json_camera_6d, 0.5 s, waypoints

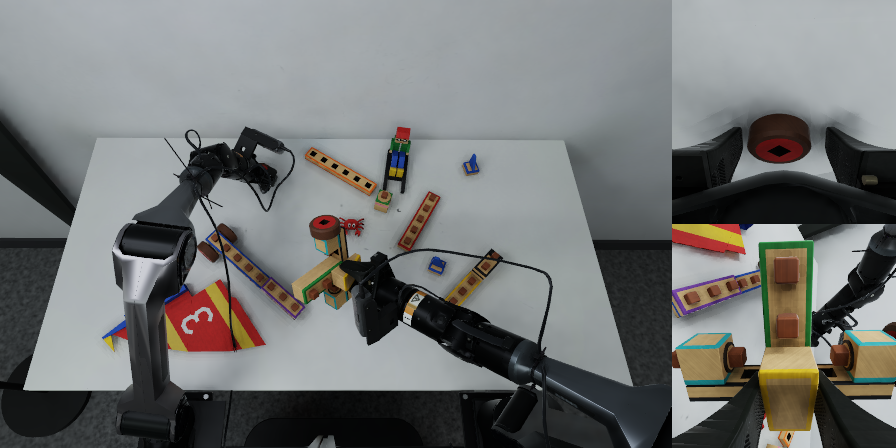R 23 89 735, -73 -30 62, -12 -83 -55, 31. L -185 -126 1017, 21 -3 98, -88 -44 18, 73. Camera 884, 1 -42 -91
{"right": {"position": [0.023, 0.089, 0.735], "rotation": [-0.678, 0.470, -0.565, -0.118, -0.828, -0.548], "gripper": 0.031}, "left": {"position": [-0.185, -0.126, 1.017], "rotation": [-0.422, 0.899, 0.116, -0.881, -0.437, 0.182], "gripper": 0.073}}

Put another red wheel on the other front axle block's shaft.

{"right": {"position": [0.023, 0.090, 0.735], "rotation": [-0.678, 0.471, -0.565, -0.119, -0.828, -0.548], "gripper": 0.016}, "left": {"position": [-0.183, -0.126, 1.017], "rotation": [-0.414, 0.902, 0.124, -0.883, -0.431, 0.184], "gripper": 0.037}}
